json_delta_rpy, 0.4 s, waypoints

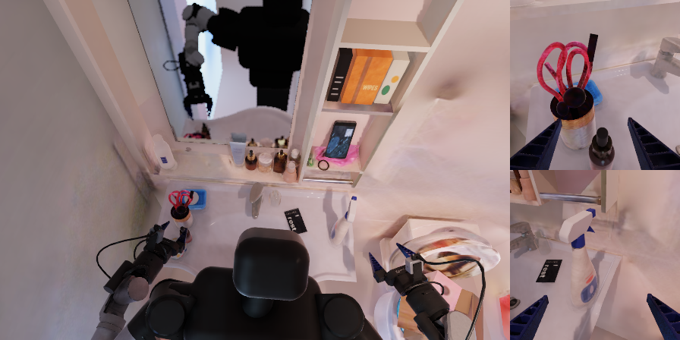R 241 -414 235, 88 38 -29, 39 -92 -1, 103. L 296 312 158, 92 -27 -30, -28 -96 -1, 72. Camera -112 0 1238, 53 3 -85, 8 -100 1

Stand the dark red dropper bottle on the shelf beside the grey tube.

{"left": {"position": {"x": -3.5, "y": -6.3, "z": -12.0}, "rotation": {"roll": -0.9, "pitch": -0.2, "yaw": 0.5}, "grip": 0.68}}
